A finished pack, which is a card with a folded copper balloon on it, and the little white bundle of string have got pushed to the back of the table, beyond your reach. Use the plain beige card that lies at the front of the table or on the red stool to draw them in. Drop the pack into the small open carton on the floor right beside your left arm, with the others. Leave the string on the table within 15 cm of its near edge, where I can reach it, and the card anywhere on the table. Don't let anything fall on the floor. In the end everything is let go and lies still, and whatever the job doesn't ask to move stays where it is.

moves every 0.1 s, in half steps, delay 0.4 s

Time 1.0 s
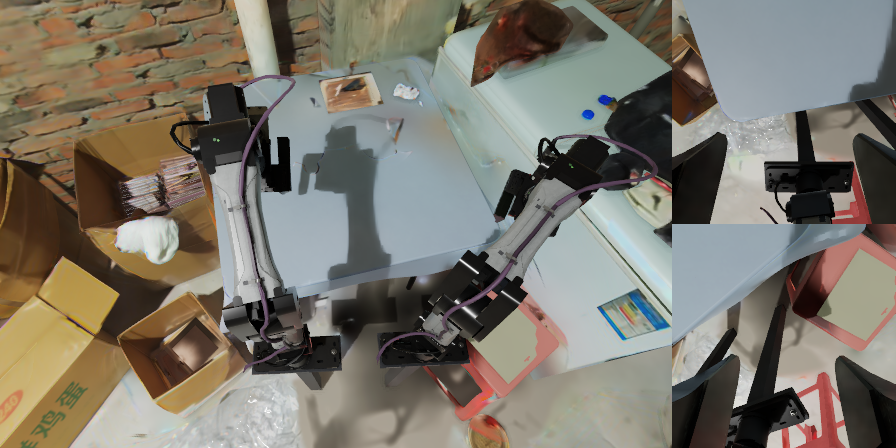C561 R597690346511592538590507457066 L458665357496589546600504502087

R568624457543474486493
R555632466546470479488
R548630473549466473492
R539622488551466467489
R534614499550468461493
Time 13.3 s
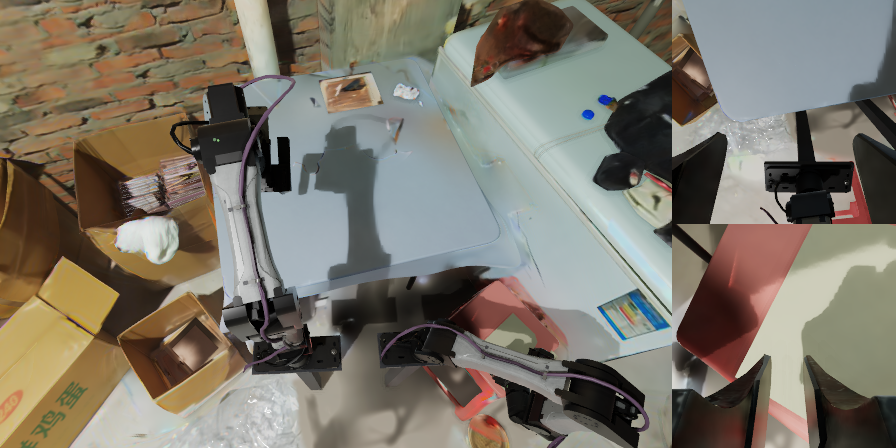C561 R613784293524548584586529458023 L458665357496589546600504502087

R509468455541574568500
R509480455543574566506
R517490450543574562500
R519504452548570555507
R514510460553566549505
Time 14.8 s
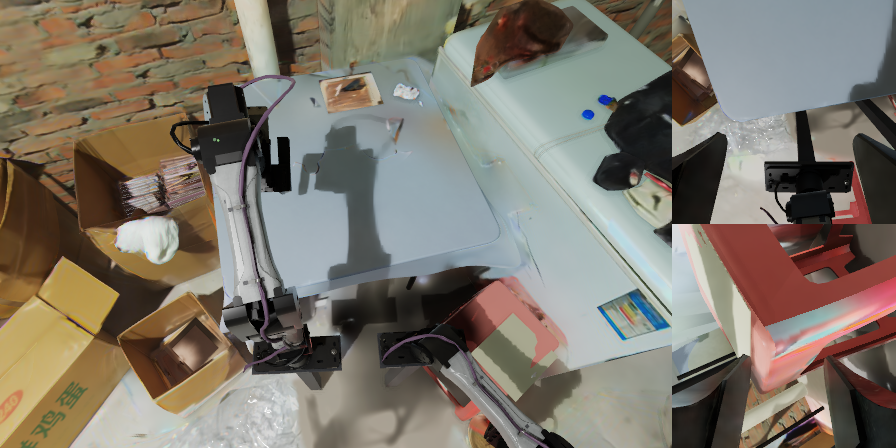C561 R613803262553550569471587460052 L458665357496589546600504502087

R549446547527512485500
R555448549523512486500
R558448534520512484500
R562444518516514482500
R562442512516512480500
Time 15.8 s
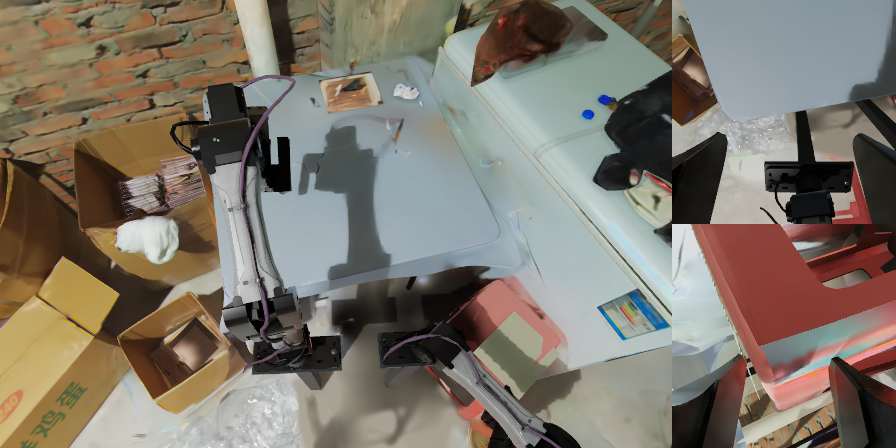C561 R616806272555540573470591472058 L458665357496589546600504502087

R539442510516502476500
R539442510514502476500
R539442510514502476500
R537444508514502476500
R537446506516504476500
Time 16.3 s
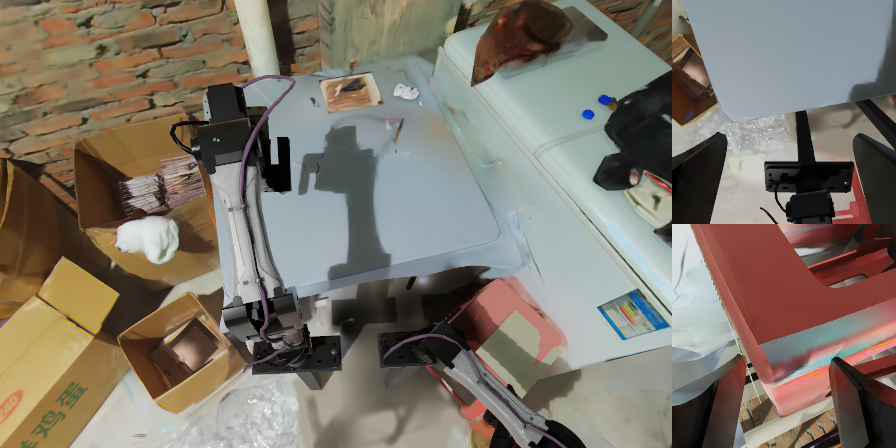C561 R618806273556541572469591472058 L458665357496589546600504502087

R534448503516504476500
R530452501516506478500
R526458497514506480500
R519464494512506483500
R514472497511506487500
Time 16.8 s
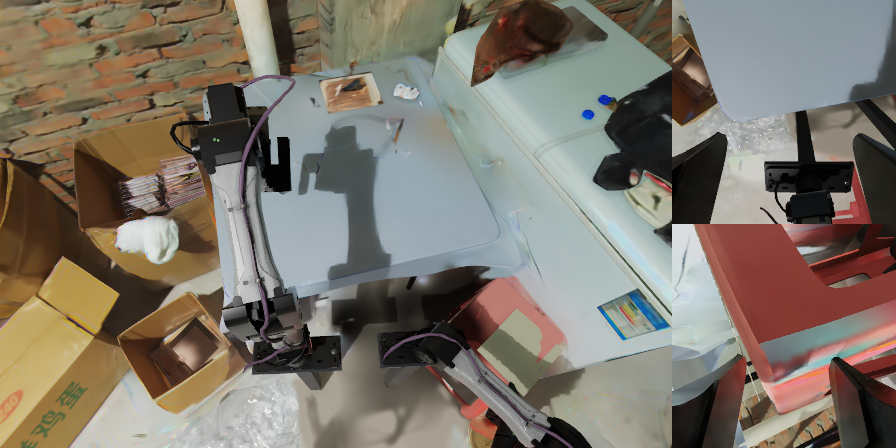C561 R620805274556540573471591472058 L458665357496589546600504502087

R508480497509504491500
R504488498506504495500
R500494498
hold
R498502498
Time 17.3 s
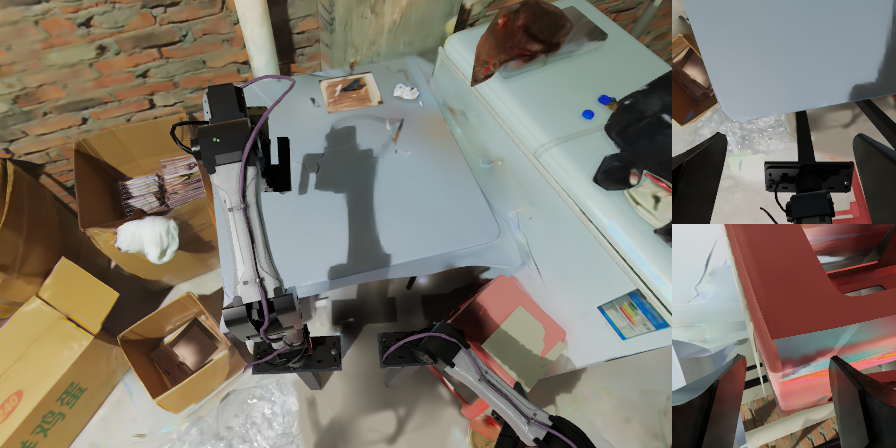C561 R623801274560532573478595476058 L458665357496589546600504502087

R496504498
R496504498
R496504498
R496504500
R498504500
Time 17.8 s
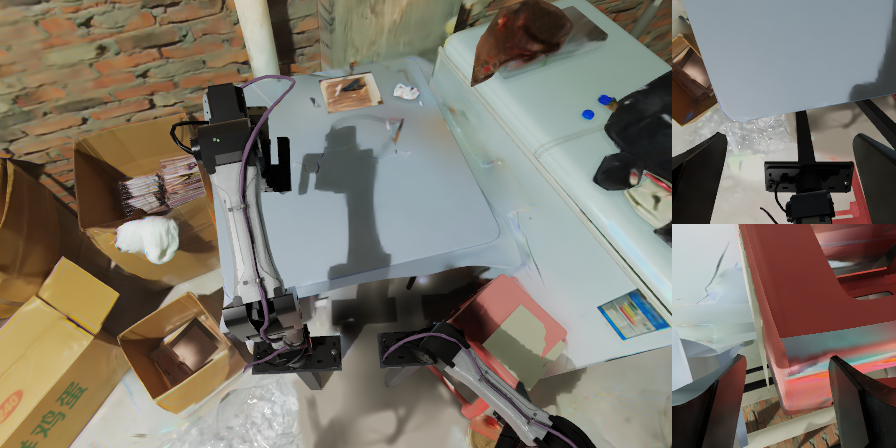C561 R624799274561529573480596478058 L458665357496589546600504502087

R498504500
R498504500
R494504497
R491504491
R486504485
R482506482
R480506482
R475508489500494504500
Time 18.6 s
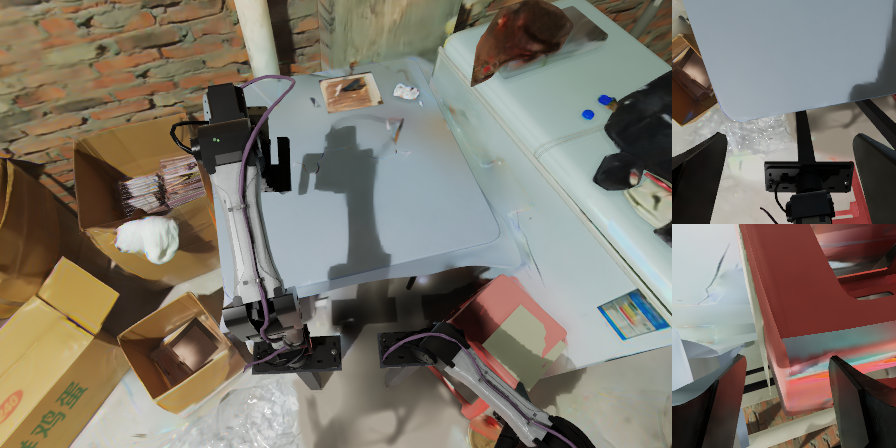C561 R624799274561529573480596479058 L458665357496589546600504502087

R468510499505494506500
R458512506509494509500
R454518507509494511500
R450524505509496513500
R447526513510496515500
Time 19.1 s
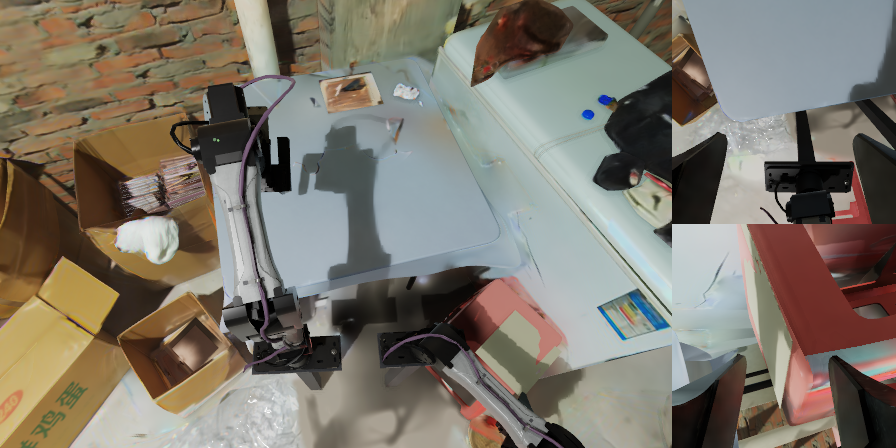C561 R624798267564530571483595475058 L458665357496589546600504502087

R447528517510494515500
R450528521510492515500
R454530519508492515500
R454528525508492515500
R454528527508492517500
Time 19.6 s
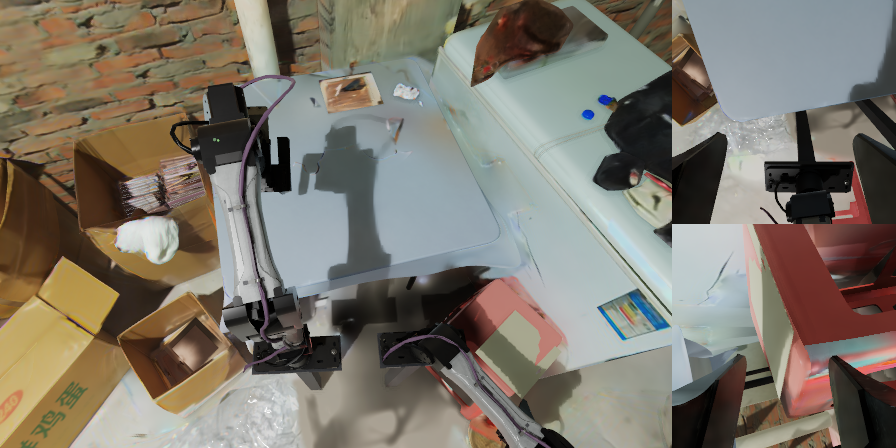C561 R623797262565528571485596476058 L458665357496589546600504502087

R457530529508492517500
R459532528506492518500
R459532528506492518500
R459532528506492518500
R464528526506494516500
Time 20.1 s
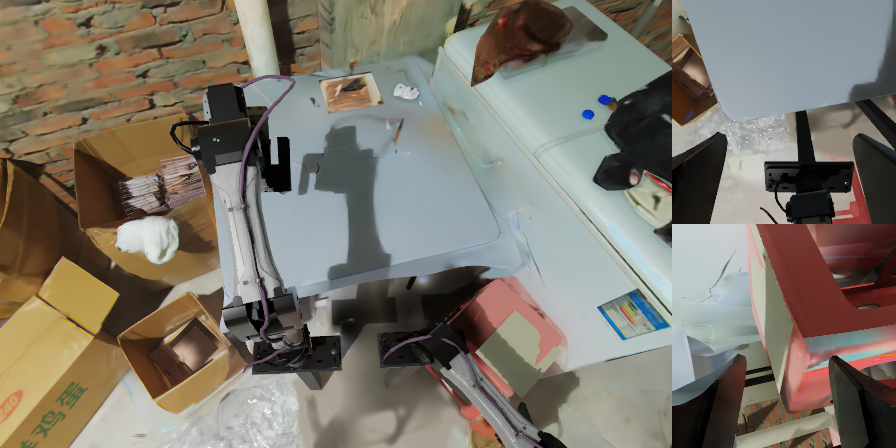C561 R622796261565527571486596476058 L458665357496589546600504502087

R476516519505494512500
R489506507503496506500
hold
hold
hold
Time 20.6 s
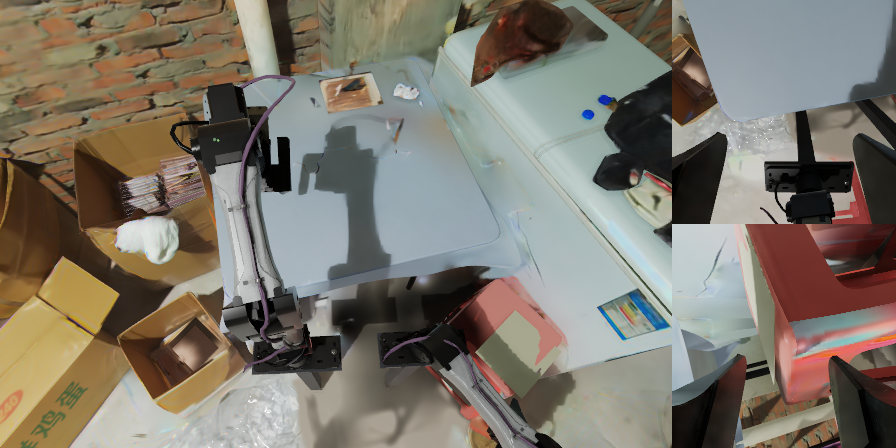C561 R617800264562529573481596478058 L458665357496589546600504502087

hold
hold
R505500493500502500491
R511498487502502500491
R518498480502502498470
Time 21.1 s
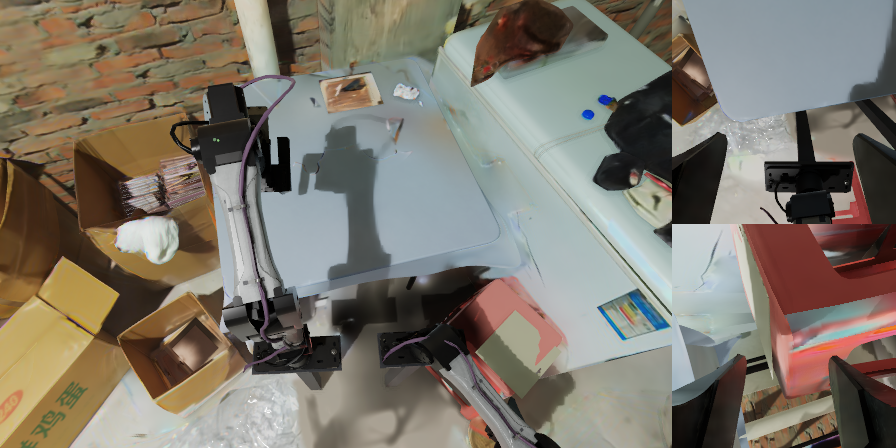C561 R616800264560530574480595478058 L458665357496589546600504502087

R524496477502504498475
R527492489504504500485
R530488499508506499500
R535488510508506499500
R540488516508506497500
R545490524503506494500
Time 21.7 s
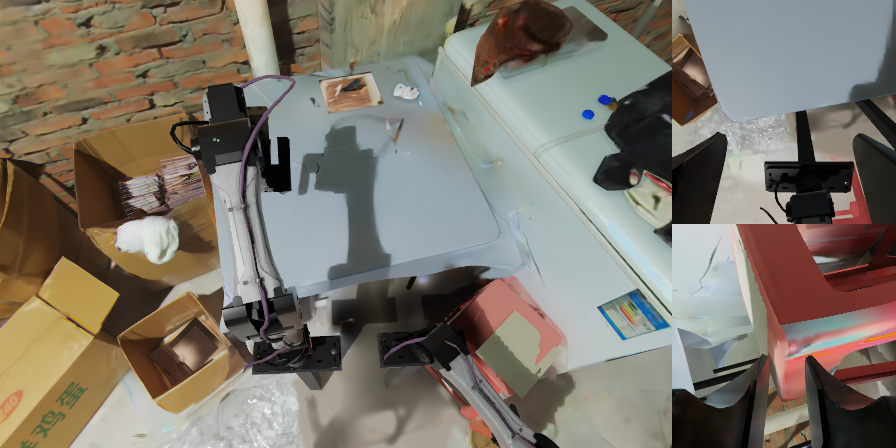C561 R619801261560530574481595476025 L458665357496589546600504502087

R545488528503506492500
R548484519499506490500
R557478504494508484500
R560472496492506483500
R562472500494504481500
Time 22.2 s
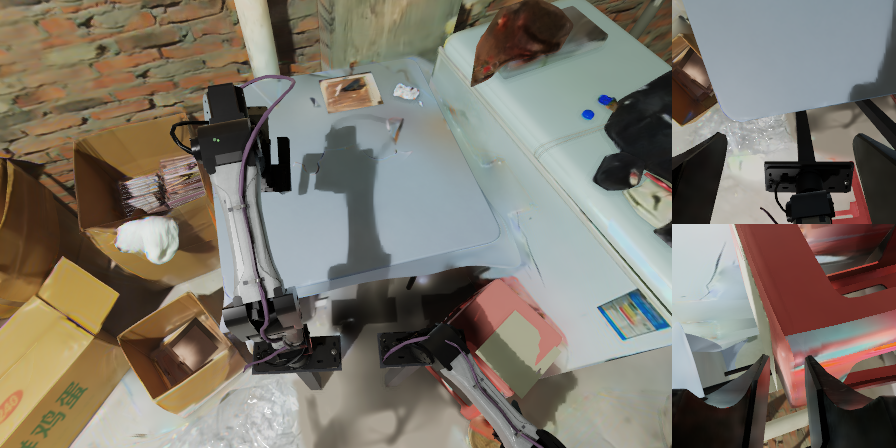C561 R620801266560529574476595482024 L458665357496589546600504502087

R562472500494502479500
R556474500494502479500
R552478499492500477500
R550480497490498477500
R548482495488496477500
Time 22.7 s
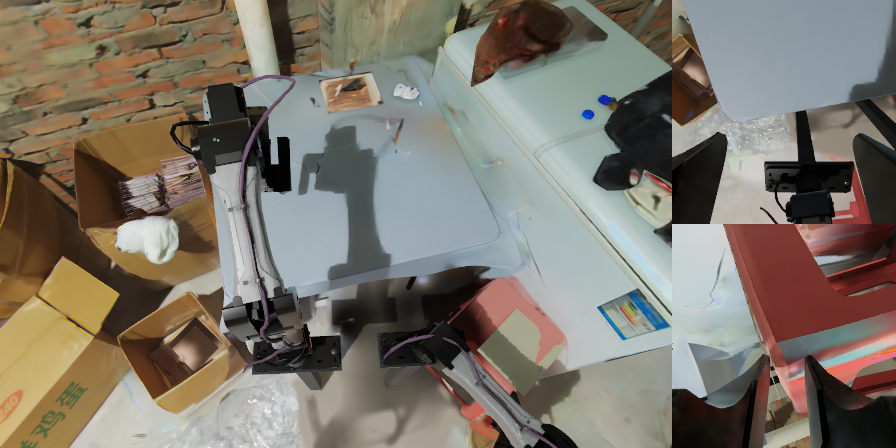C561 R622802270561530573471595485025 L458665357496589546600504502087

R546484493486496477500
R544484494486496477500
R543486492484494478500
R543486492484494478500
R541486492484494478500
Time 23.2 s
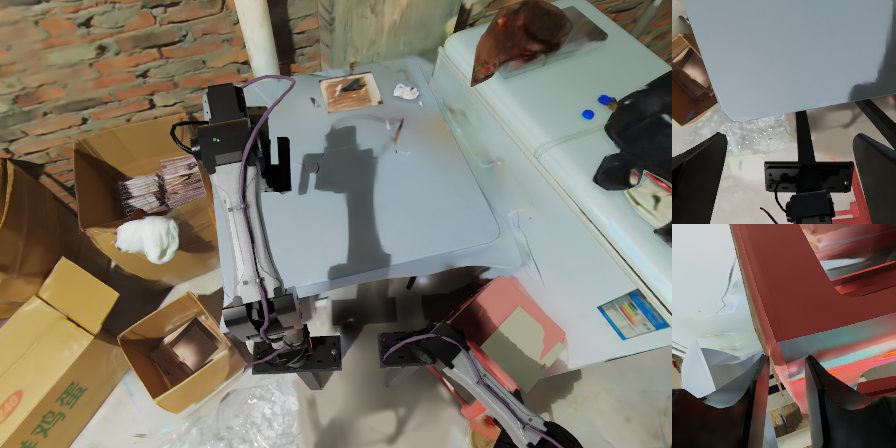C561 R623801271563528572470595489025 L458665357496589546600504502087

R543486492484494478500
R543486492484494478500
R543486492484494478500
R541486492484494478500
R541486492484494478500
R541486492484494478500
R541486492484494478500
R500500500500500500500
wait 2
R506498501
R509496505
R509496505
R504496502499498494500
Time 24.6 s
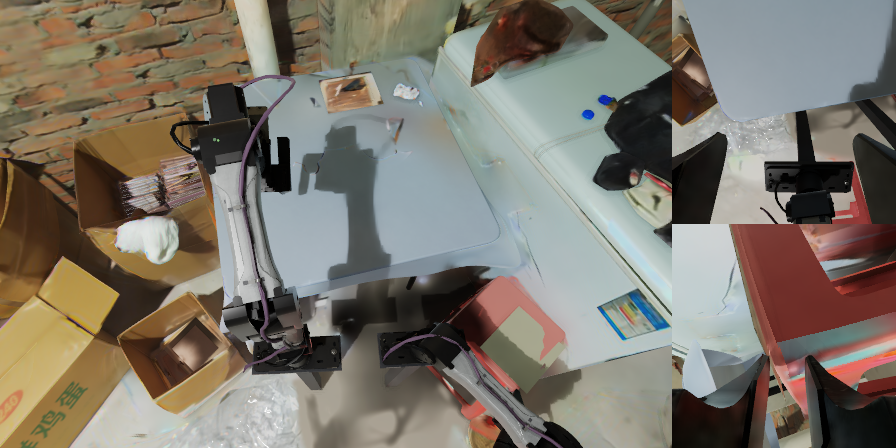C561 R623801271563529572469595489025 L458665357496589546600504502087

R502496498497498492500
R497496494495498490504
R495496490495500488500
R493494487495500488506
R492494483495502488500
R492494481495502490505
R494494481495502490500
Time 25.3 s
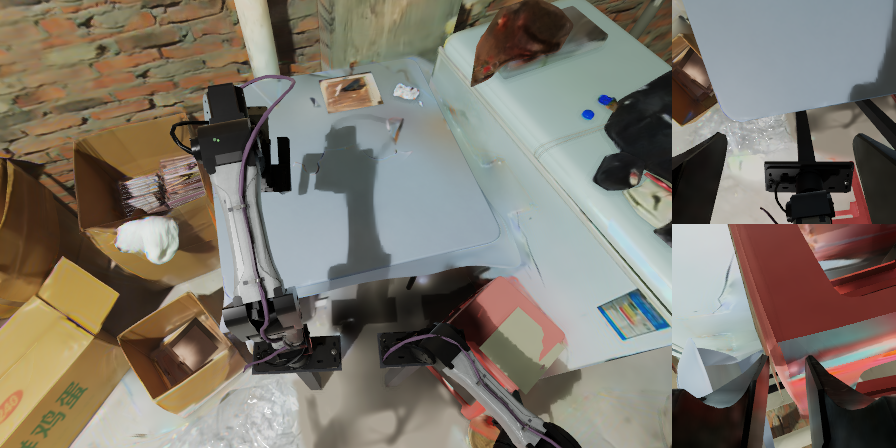C561 R622801271563529572471595487027 L458665357496589546600504502087

R496492482497502490500
R498492482497502490500
R502490480499502490500
R506490479499502492500
R510490475501504494500
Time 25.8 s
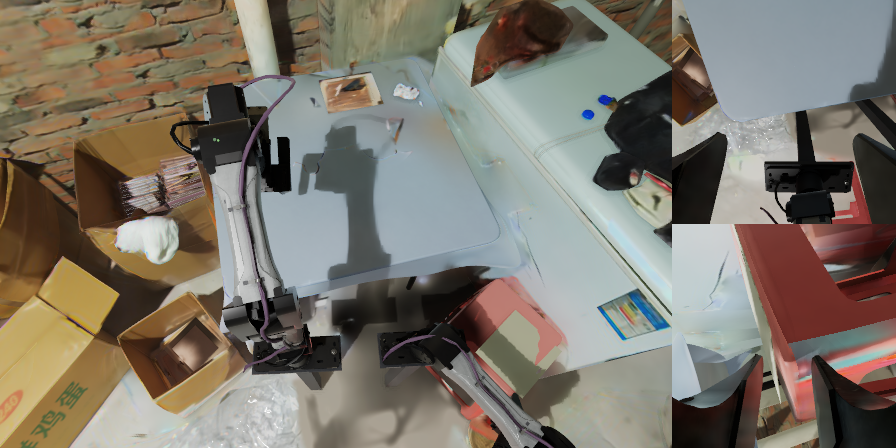C561 R621801268564529571476596482034 L458665357496589546600504502087

R510488475504504498500
R511488473504504500500
R511490473506506499500
R508490477506506501500
R506492481506506501500
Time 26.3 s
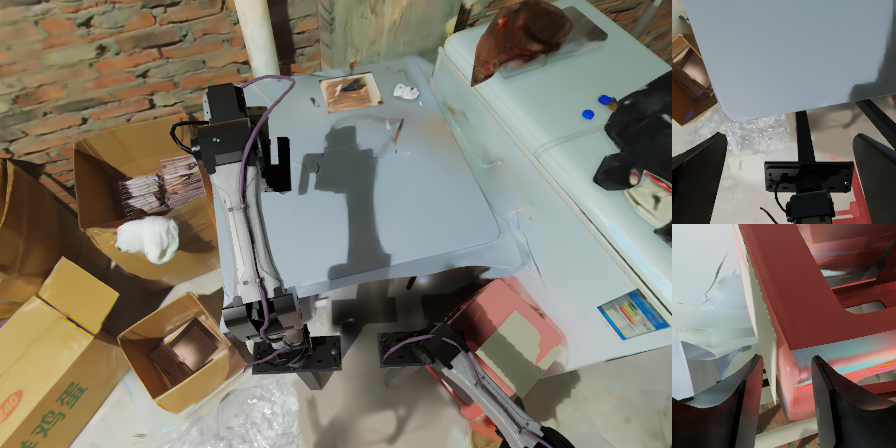C561 R623801265564529571481596478034 L458665357496589546600504502087

R503492486508506501500
R503494486506506501500
R499494490508506501500
R495494492508506503500
R495494492506506501500
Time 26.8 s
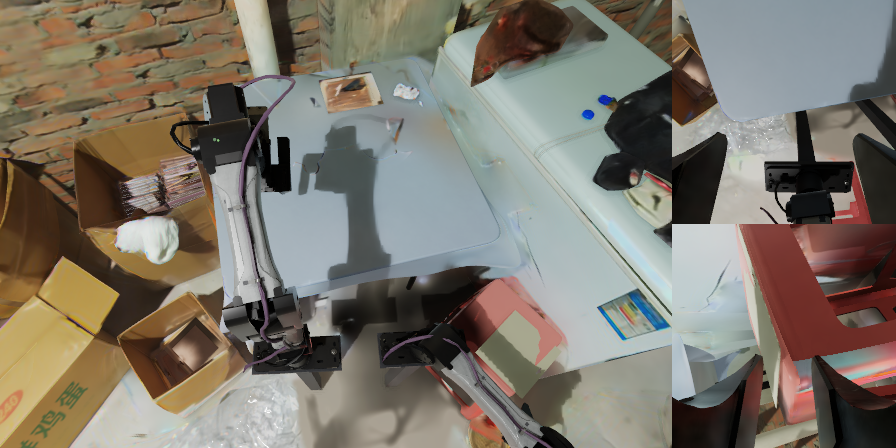C561 R627800261564529571482596477034 L458665357496589546600504502087

R495496492506506501500
R495496492506506501500
R497496492506504501500
R497498494
hold
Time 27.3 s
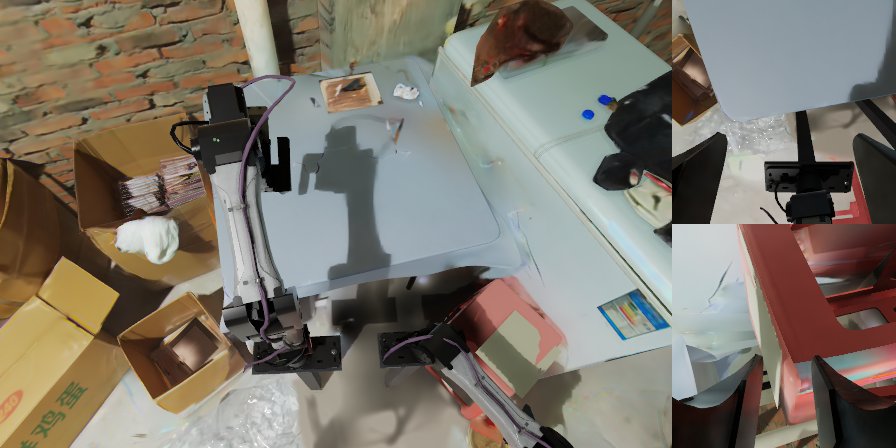C561 R627799261564528571482596478034 L458665357496589546600504502087

hold
hold
hold
hold
hold
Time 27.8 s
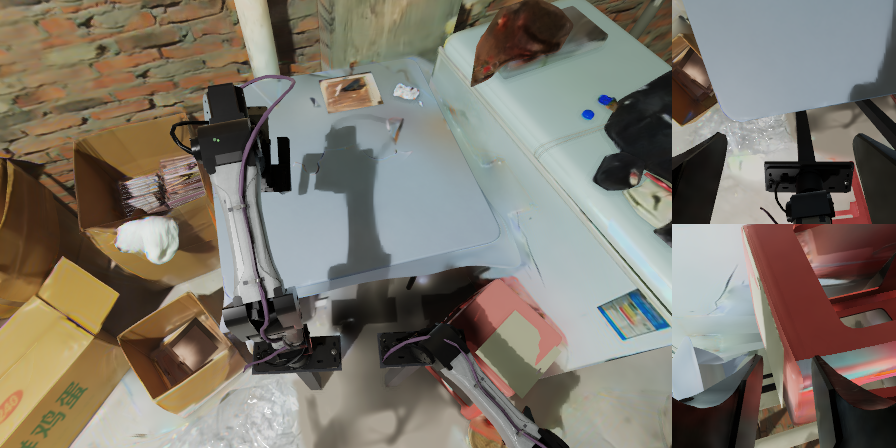C561 R627799260566527571481596481034 L458665357496589546600504502087

R507502505
R513500511
R520502516
R524502520498498498500
R532498523498496496495
R538496520497494494495
R538494518497496494500
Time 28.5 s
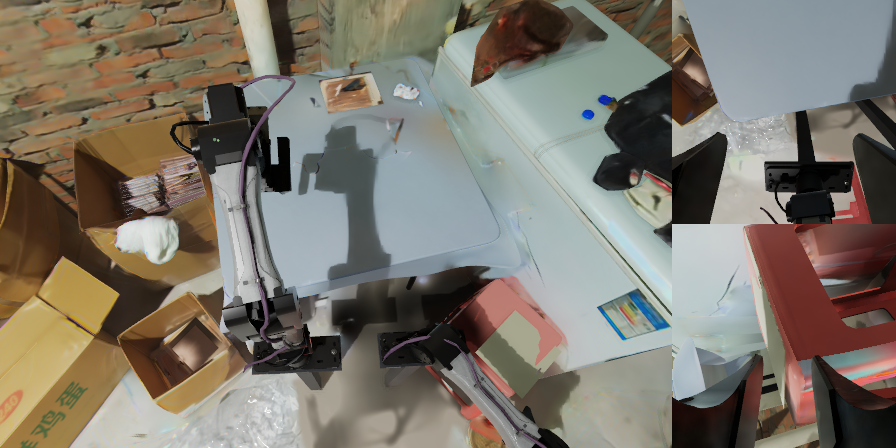C561 R627799260566527570480596482034 L458665357496589546600504502087

R538494516495498494500
R533494513495498494500
R531492509495498494500
R530488497493500493500
R525488493493500493500
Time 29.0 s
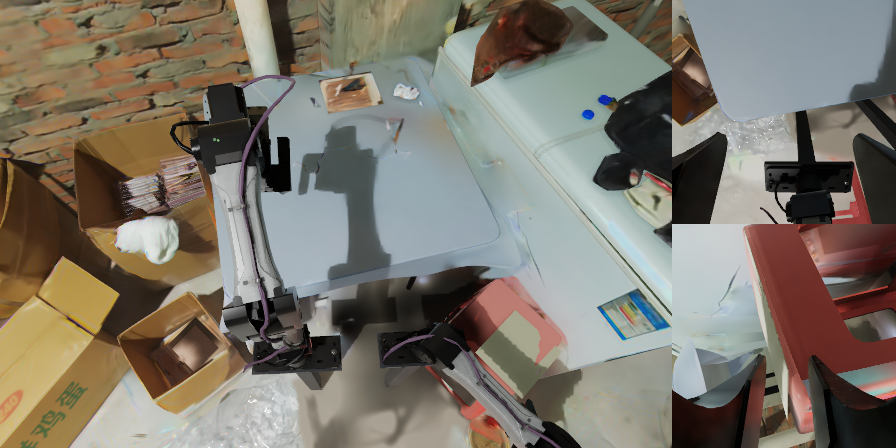C561 R630800265564526572480597483030 L458665357496589546600504502087

R518488496493500493500
R516486498493498493500
R512486503493498493500
R509484507493498493500
R505484510493498493500
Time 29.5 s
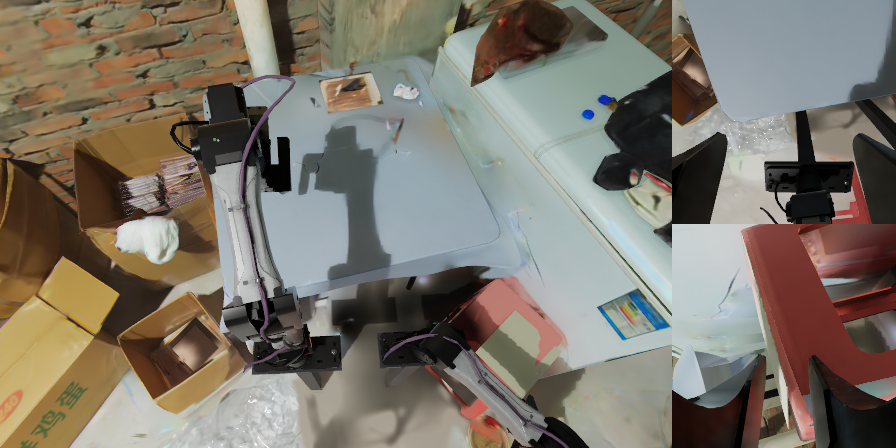C561 R632801267564526573479597484030 L458665357496589546600504502087

R509482509493498491500
R505482512493498495500
R503482514494498497500
R503482514
R503484514
